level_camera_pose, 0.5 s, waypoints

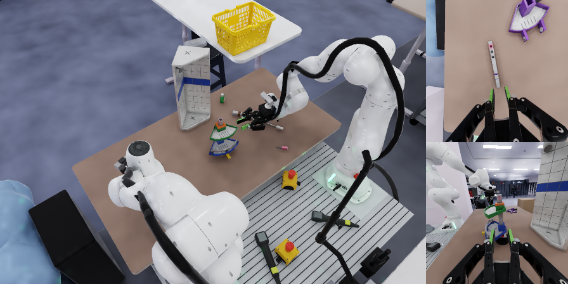R 130 1054 953, -89 1 -46, -46 -2 89, 37. L -285 1105 625, -13 99 9, 57 0 82, 32. Camera 1171, 0 78 63, 100 0 0
R532763488411501454454498589037 L429776406487599509557500582032

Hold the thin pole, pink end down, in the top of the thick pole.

R532763488411501454454498589038 L428780406486599509556500583032
